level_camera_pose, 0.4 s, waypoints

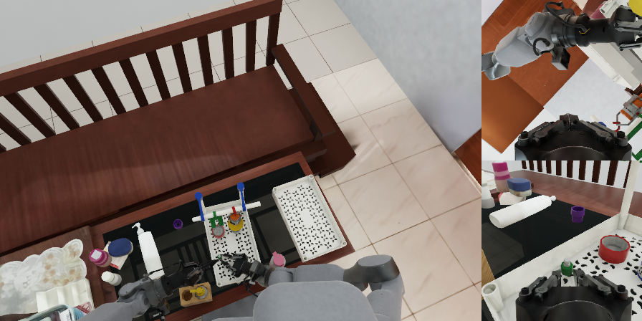R -96 1427 266, -77 50 38, 44 -1 90, 18. L -94 1196 214, 90 -1 44, -32 69 66, 0. Camera 1461, -1 90 44, 100 1 0
R476857317423550538544499590018 L477799303590499544468569566000

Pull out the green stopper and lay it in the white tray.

R476859316423551538544499590000 L476799303590499544469569566000
